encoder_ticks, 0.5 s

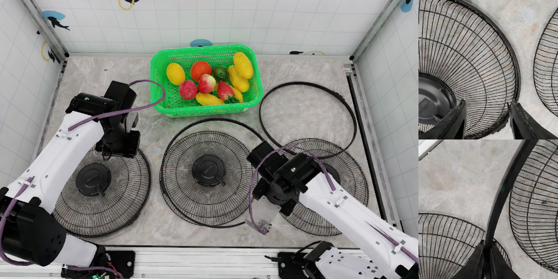R joints 41 76 59 -72 -2 -106, 159 -168 110, -1 3 -100, 57 82 2, 4. L joints -16 95 82 -77 -2 -11, 286 230 140, 3 4 -100, -8 -100 -4, 37. Camera -1 -5 857, 42 0 -91, 1 -100 0
2513,2911,2716,1224,2025,836,4,1860,3128,2982,1174,2023,1920,37

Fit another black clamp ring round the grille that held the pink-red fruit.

2535,3009,2761,1263,2039,815,0,1749,3256,3132,1138,2049,1913,38
